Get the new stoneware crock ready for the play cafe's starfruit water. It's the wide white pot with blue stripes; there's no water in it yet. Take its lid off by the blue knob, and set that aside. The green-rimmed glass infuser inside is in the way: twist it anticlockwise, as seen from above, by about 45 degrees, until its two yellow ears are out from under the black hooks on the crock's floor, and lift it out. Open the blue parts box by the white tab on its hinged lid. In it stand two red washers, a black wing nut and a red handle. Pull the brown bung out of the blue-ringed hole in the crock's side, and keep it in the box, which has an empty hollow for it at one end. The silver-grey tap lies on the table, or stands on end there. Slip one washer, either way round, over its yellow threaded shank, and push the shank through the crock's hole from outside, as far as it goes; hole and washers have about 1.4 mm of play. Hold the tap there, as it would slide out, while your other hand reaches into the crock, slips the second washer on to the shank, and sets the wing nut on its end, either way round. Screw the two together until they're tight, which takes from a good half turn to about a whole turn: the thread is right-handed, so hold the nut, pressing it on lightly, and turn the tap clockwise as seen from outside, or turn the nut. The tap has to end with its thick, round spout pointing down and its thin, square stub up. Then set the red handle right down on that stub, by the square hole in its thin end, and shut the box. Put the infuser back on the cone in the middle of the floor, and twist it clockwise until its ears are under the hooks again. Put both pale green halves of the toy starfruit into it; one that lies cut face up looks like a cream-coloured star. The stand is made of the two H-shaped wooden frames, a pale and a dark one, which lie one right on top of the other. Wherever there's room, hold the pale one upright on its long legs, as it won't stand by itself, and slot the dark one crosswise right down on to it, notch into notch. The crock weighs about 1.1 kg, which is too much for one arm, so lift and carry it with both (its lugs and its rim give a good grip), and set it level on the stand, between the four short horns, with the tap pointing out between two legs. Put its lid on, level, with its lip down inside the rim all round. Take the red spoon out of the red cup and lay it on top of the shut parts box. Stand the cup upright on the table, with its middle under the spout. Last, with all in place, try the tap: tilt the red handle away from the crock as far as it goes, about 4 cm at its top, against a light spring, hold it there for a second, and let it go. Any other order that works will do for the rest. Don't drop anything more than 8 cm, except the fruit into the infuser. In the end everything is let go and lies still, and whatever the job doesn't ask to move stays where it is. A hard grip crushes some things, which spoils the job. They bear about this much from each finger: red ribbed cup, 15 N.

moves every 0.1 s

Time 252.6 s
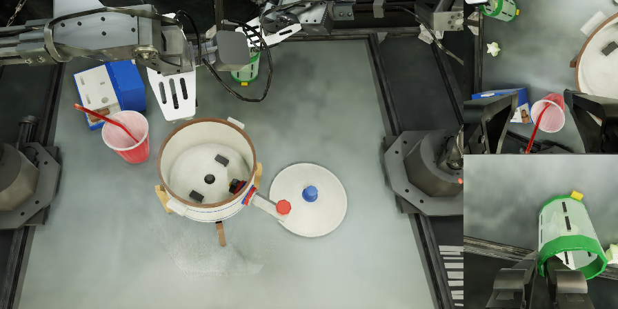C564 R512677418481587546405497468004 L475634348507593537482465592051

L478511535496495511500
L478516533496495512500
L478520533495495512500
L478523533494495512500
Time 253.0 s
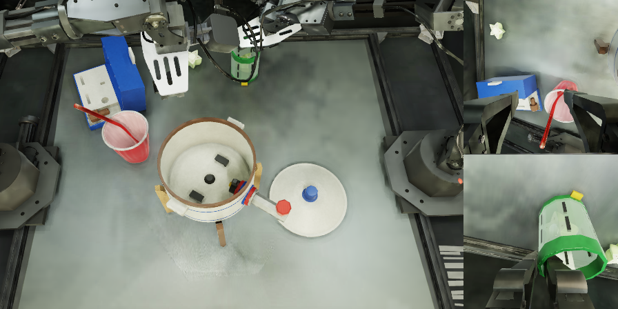C564 R512677418481587546405497468004 L467638359494595532481468593051

L478524533493495512500
L485517522495496509500
L485517521494496508500
L482520524493496509500
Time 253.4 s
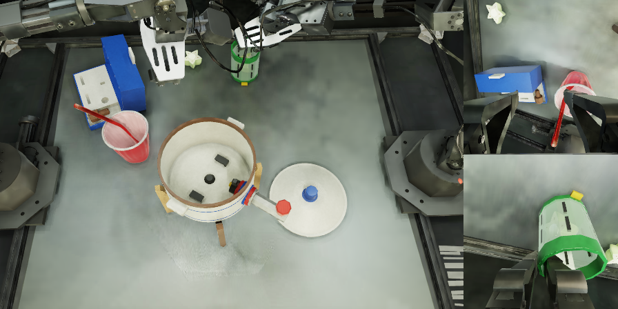C564 R512677418481587546405497468004 L461643367484596525480472594051

L478523531492494510500
L484517523494495507500
R500497500 L484517522494495507500
R500494500 L482519523492496508500
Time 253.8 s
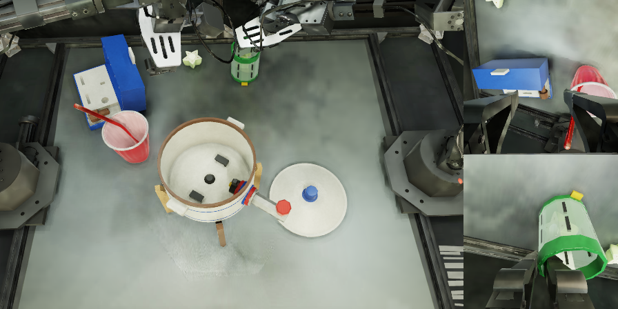C564 R512677418482587546405497468004 L455649375475595517477478595051

R501492500 L479523529490494508500
R500492500 L483516522493495506500
R500487500 L484516522493495505500
R499482499 L483517524492495505500
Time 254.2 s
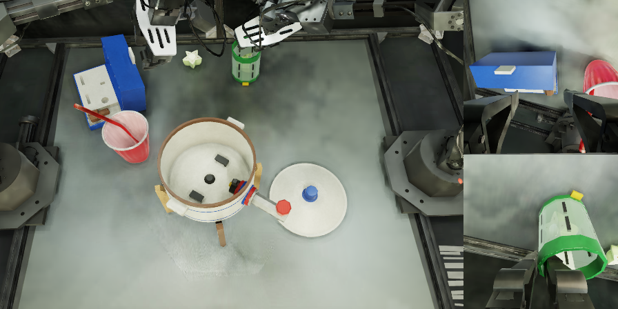C564 R512676418483588545405498468004 L449655382468595506473485595051

R499478499 L480520529490493505500
R499482500 L485513523493494503500
R496477494501499501497 L485512522493495502500
R495471488501498501497 L485513524492495502500
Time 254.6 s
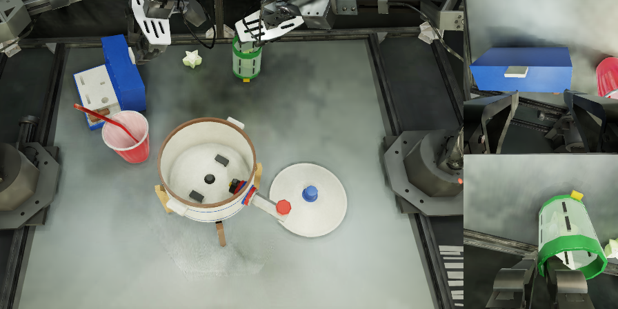C564 R513671417484588545405499468004 L443660390464593496468492594051

R494470486501497501497 L484514524492495502500
R491467480501495501497 L486510521494494501500
R491463476501495500497 L490507516495496500500
R490460472502495500497 L493506512495497500500
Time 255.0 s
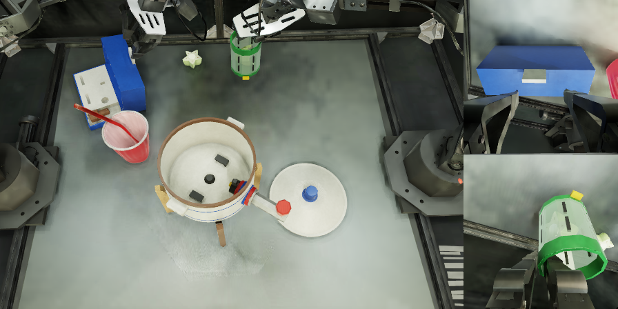C564 R511661411483588545407500464004 L439664396463592487463498593051

R492471480501496500497 L495503508497498500500
R493471481501496501497 L497500504
R493468479501496500497 L499499501
R491461473501495501497
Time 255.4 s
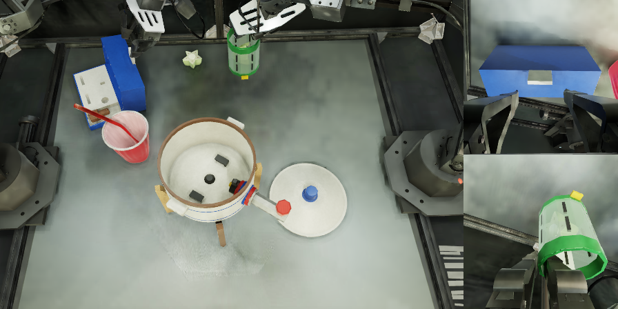C564 R509653404482588545408501461004 L438665398463592486461499592051

R491469477501495501497
R492469477501495501497
R494467477501495501497
R493462473501495501497 L499499501
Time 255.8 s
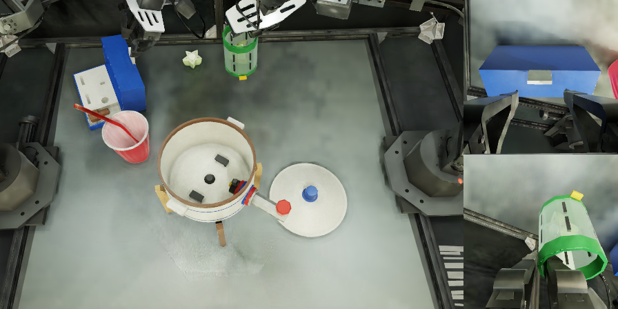C564 R506643397480587544410501456004 L438665398463592485461500592051

R494469479501496501497
R494470479501496501497
R493467477500495502497
R492461473500495502497
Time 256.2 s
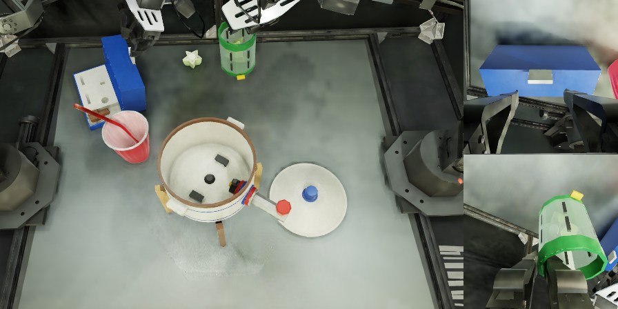C564 R504633390478587544412501452004 L438665398464592485461500592051

R494470478500496502497
R495471478501496502497
R495468477501495502497
R493462472500494502497
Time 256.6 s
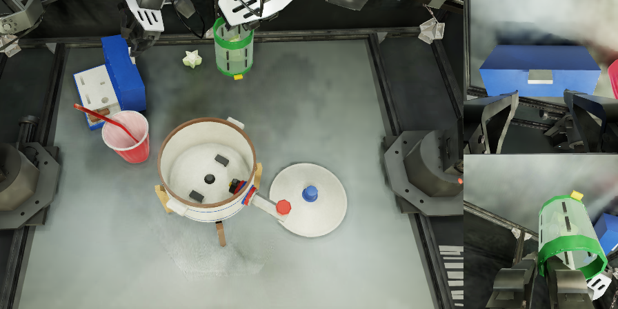C564 R502624382475587543414500449004 L438665398464592485461500592051

R495471479500495502497
R494477475500495502497
R492479469500494501497
R491480465500493501497
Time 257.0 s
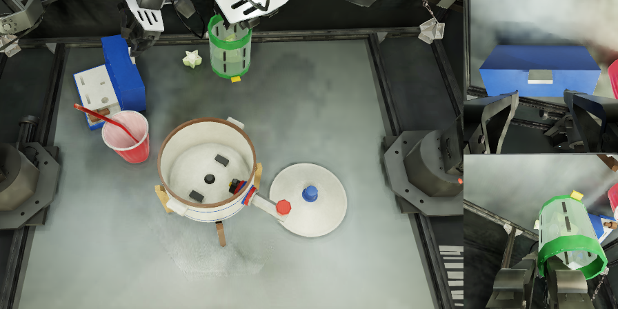C564 R500615373471587541417499444004 L438665398464592485461500592051

R489488461500492501497
R488497460499492500497
R487502458499492500497
R491503471499495500497
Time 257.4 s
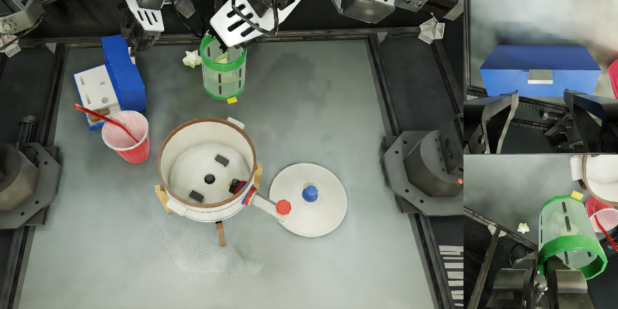C564 R496613360467587537423498436004 L438665398464592485461500592051

R490505471500495500497
R489507468500494500497
R487509460499492499497
R490508467499494499497
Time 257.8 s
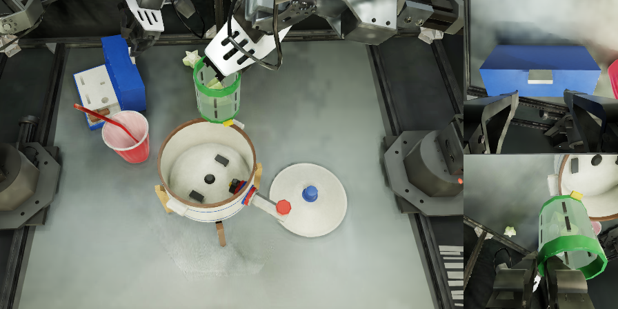C564 R493615349464587534428498430004 L438665398464592485461500592051

R490508468500495500497
R489509466500495500497
R486511459500493500497
R487519460500493500497
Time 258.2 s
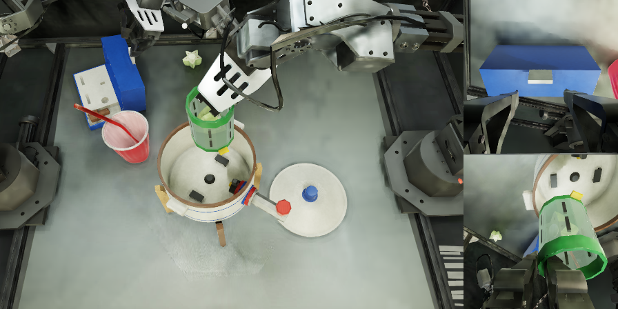C564 R489618337462587531433497426004 L438665398464592485461500592051

R488525465501494500497
R493522478501496499497
R497528488502498497497
R499532495503499497497
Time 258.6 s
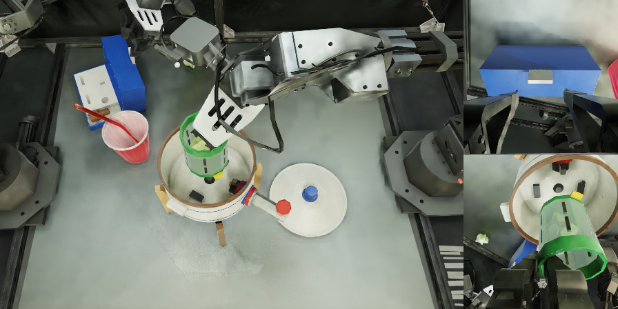C564 R487625330460586531436498423004 L438665398464592485461500592051

R500533496503500497497
R500525496502500497497
R501522496502499497497
R501520497502499498497
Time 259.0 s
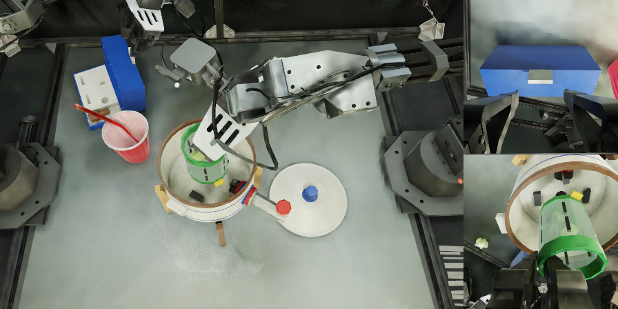C564 R487632329462586532436501423004 L438665398464592485461500592051

R501519497
R501517497502500498497
R502516496502500497497
R502514497502500498497
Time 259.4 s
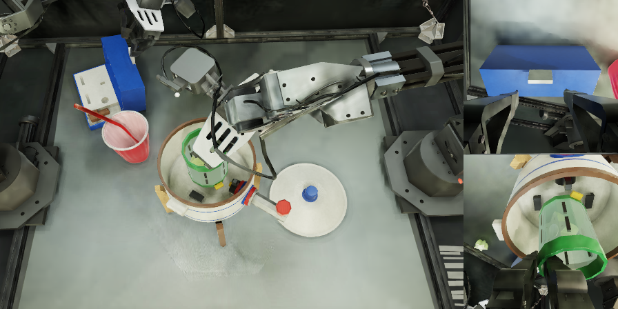C564 R486635329462586534436502423004 L438665398464592485461500592051

R502514496
R501514497502499498497
R502513497502499497497
R502510498
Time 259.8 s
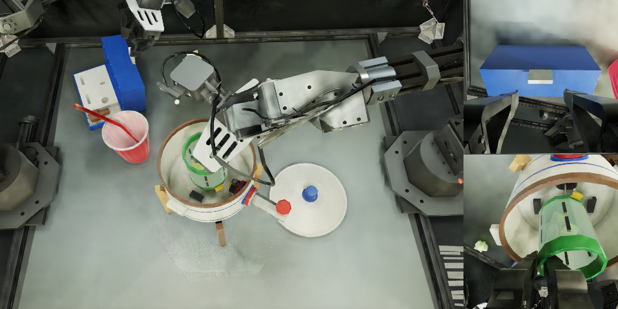C564 R486638329463586535437504423004 L438665398464592485461500592051

R502507498
R503507498
R502506498
R502506498
R502505498
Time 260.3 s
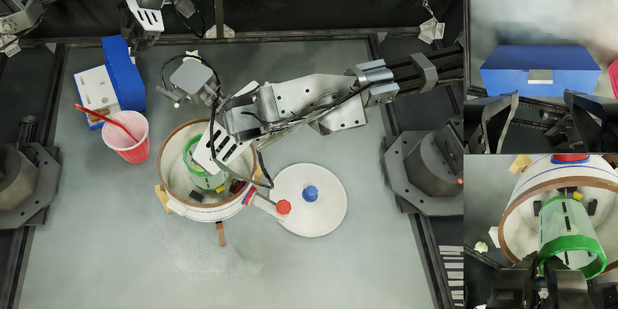C564 R486639329464586535437505423004 L438665398464592485461500592051

R502503499
R501502499
hold
hold
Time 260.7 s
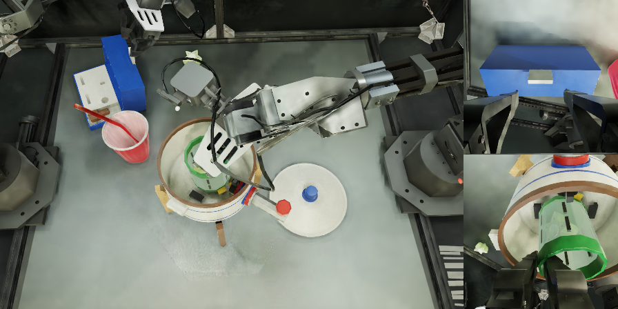C564 R487640329464586535437506423004 L438665398464592485461500592051

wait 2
R500501499500503500497 L499502500
R500503499500506500497 L499506500
R500505499500505500497 L499511500
R499504499500503501497 L498517499
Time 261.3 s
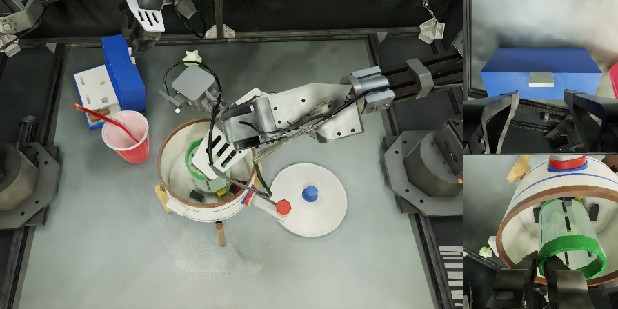C564 R487641329467586537433506426004 L438666398464592486462499592051

R499503499 L497520498
R499503499 L497519498
R500502500 L497515498
R499501499 L498512498
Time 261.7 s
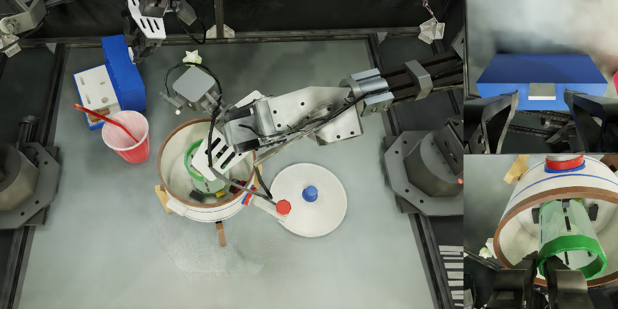C564 R487642328466586538432506427004 L438671398465592486462500593051

R499501498 L497511498
R499502498499500500497 L497509497
R499501498498500501497 L497506497
R500503500496500503497 L498505497
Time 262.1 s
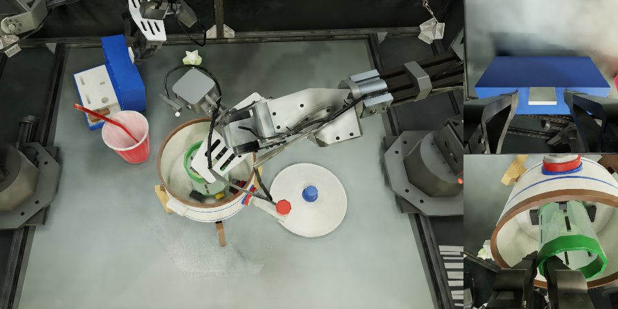C564 R487643328466586537432505426004 L438672399465592486462500593051

R501505503494500504497 L497504497
R502503505494500504497 L497504497
R503503504495501503497 L497504497
R502501502497501501497 L498503498
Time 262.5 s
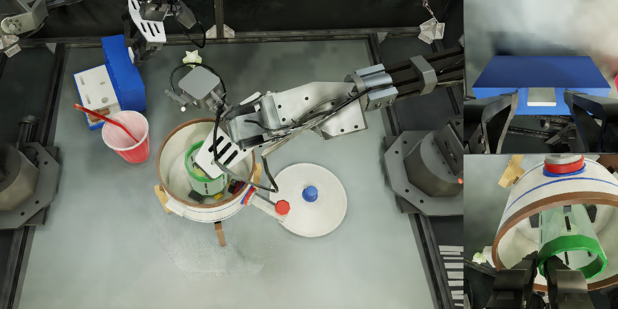C564 R487645329462587533433498426004 L437673398464592485462500592051

R502501501 L499502499
hold
hold
hold
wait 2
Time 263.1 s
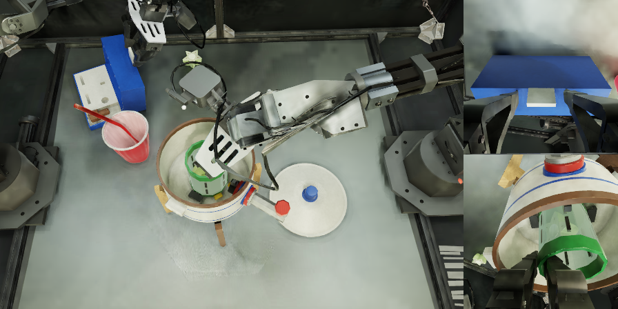C564 R487645329462587532432498427004 L437673398464592485462500592051

hold
hold
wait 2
L500500500500501500495
L500500500500501500495
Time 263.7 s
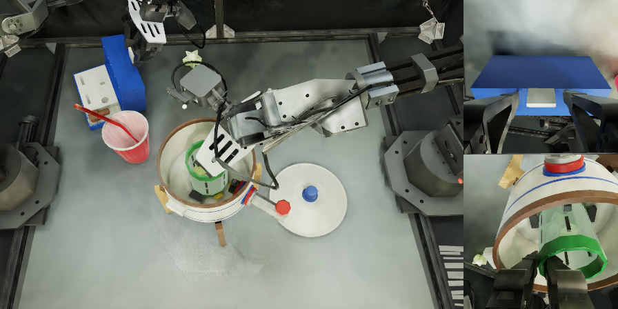C564 R487645329462587532432497427004 L437673398464592485461500592049

L500500500500500500495
L500500500500500500495
L500500500500501500495
L500500500500500500495
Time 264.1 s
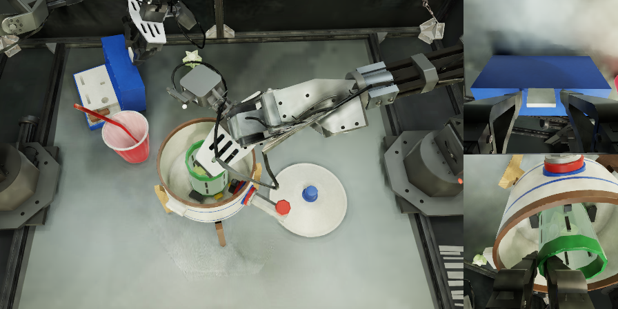C564 R487645329462587532432497427004 L437673398464592485461500592042

L500500500500500500495
L500500500500500500495
L500500500500500500495
L500500500500500500495
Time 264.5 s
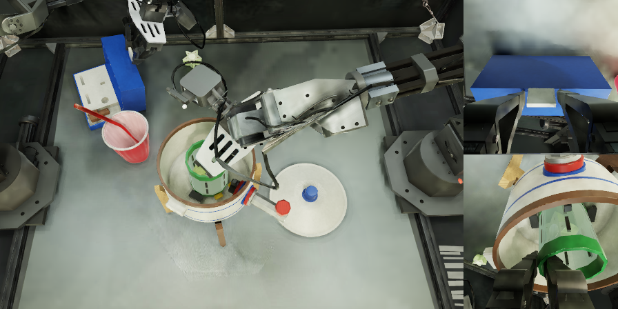C564 R487645329462587532432497427004 L437673398464592485461500592035

L500500500500500500495
L500500500500500500495
L500500500500500500495
L500500500500500501495
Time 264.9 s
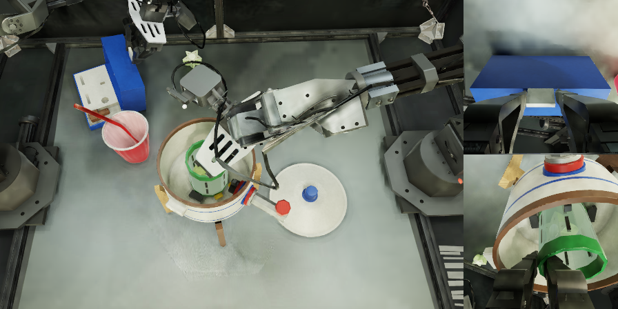C564 R487645329462587532432497427004 L437673398464592485461500592032

L500500500500500501495
L500500500500501500509
hold
hold
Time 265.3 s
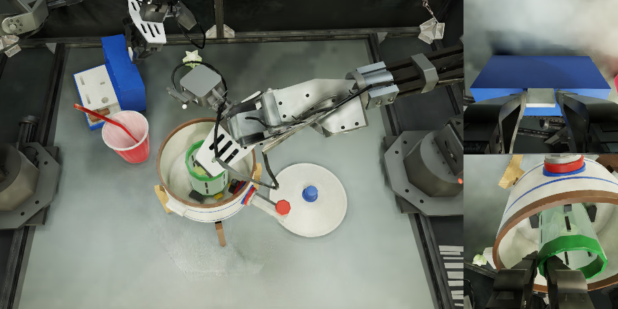C564 R487645329462587532432497427004 L437673398464592485461500592032

hold
R500500500500502500497 L497498500501500498500
R501499499499503500497 L495496499502500495500
R502500499500507500497 L489491496504500489500
R502500498500510500497 L484487495506499484500
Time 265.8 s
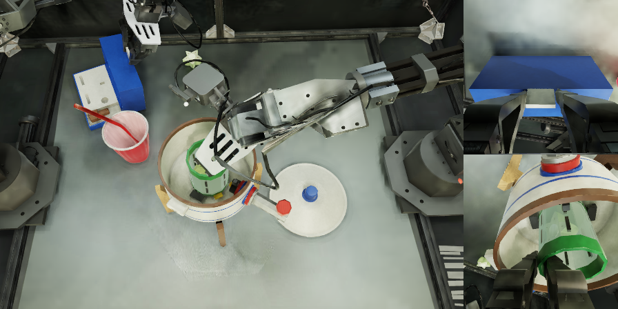C564 R488645329464587533428496431004 L435673397470595489463499593032

R502500497500512500497 L480486494507499481500
R501499496500513500497 L477486493507499479500
R501500496501514500497 L476489493508499478500
R501500495501514500497 L475491493508499478500
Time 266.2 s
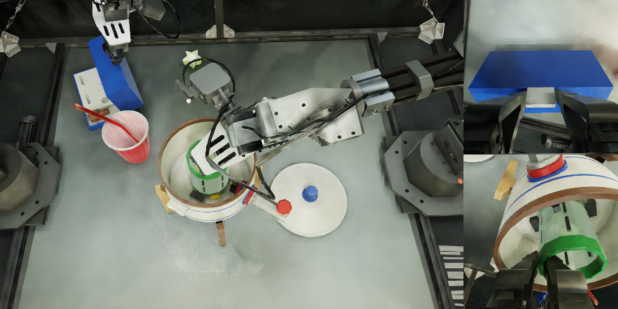C564 R490645329470588538417496444004 L428670394493600498463499593032

R501500495501514500497 L475495494508498478500
R502500495501514500497 L475497493508498478500
R502500495501514500497 L476500494508498478500
R501500495501514500497 L476503494508497478500
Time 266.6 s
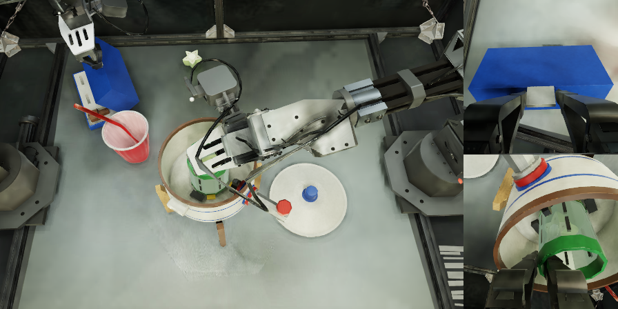C564 R492645329478587543408496461004 L421670391518598508465499593032

R501499495500513500497 L476506495508497478500
R500500495500513500497 L476509495508497478500
R500500495501514500497 L478512496507496478500
R500500495501515500497 L479514497506495478500
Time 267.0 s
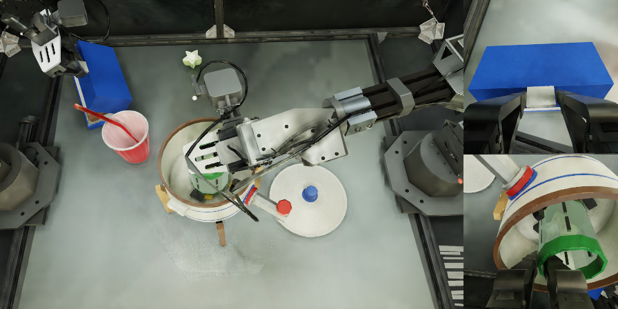C564 R494645328486588546403496477004 L413672388542589518466497594033

R500500495501514500497 L481517497506495479500
R500500495500512500497 L484517499505495481500
R500500497500510500497 L489513499503495485500
R499501497500509500497 L492511500501495487500
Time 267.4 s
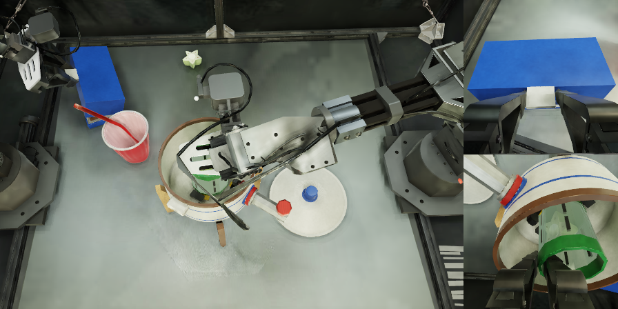C564 R495645327492588548401497490004 L408677387558578525465495594032

R499500497500509500497 L494510500500495489500
R499500498501508500497 L495509501500496490500
R499500498501507500497 L496509501500496491500
R500500497501510500497 L496509501500496491500
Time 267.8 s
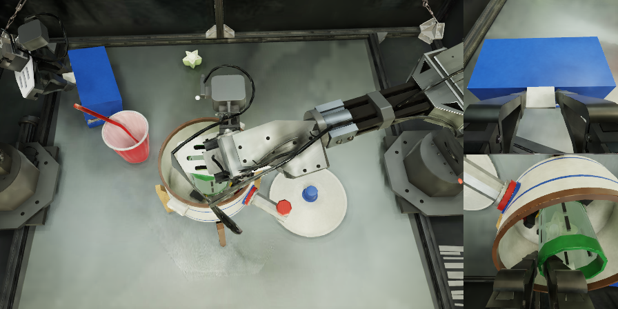C564 R495645326497588548400497500004 L407679387565571528464495593032

R500500496500513500497 L496509500500497492500
R500500497500509500497 L498506500499497494500
R499500497501509500497 L500504501498496496500
R499500496501510500497 L501502501498497497500
